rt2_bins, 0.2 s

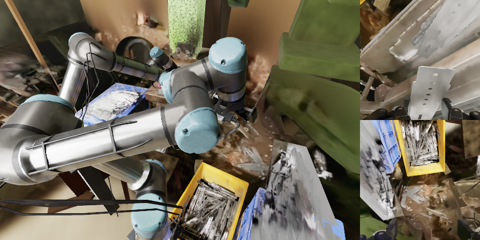R 378 -371 413, 48 0 -88, 0 100 0, 87. L 836 218 156, 60 -23 -76, 39 92 3, 50. Camera -107 -520 831, 57 46 -68, 63 -78 0

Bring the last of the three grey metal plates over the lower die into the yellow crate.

0 128 128 128 128 128 128 0 114 116 128 127 130 125 138
